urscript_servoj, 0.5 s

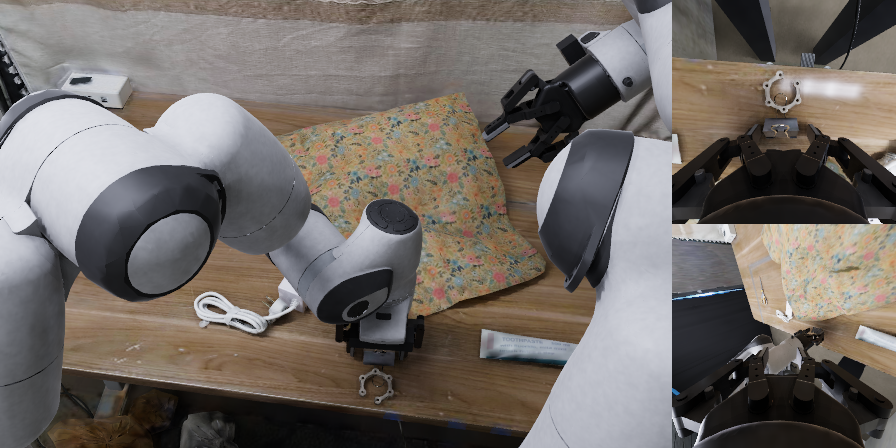R joints -22 19 5 -92 39 77 -63, 547 -242 353, -28 74 -61, -14 -66 -73, 45. L joints -30 25 -10 -131 10 155 84, 393 -92 19, -1 1 -100, -5 100 1, 72. Camera -157 -96 953, 66 9 -75, 13 -99 0
servoj([-0.3808, 0.3276, 0.0936, -1.6092, 0.6721, 1.3450, -1.1007]) # right
rq_move(121) # right
servoj([-0.5209, 0.4350, -0.1771, -2.2941, 0.1772, 2.6982, 1.4613]) # left
rq_move(39) # left

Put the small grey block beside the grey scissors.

servoj([-0.3808, 0.3276, 0.0936, -1.6092, 0.6721, 1.3450, -1.0999]) # right
rq_move(120) # right
servoj([-0.5204, 0.4364, -0.1759, -2.3007, 0.1783, 2.7261, 1.4600]) # left
rq_move(38) # left
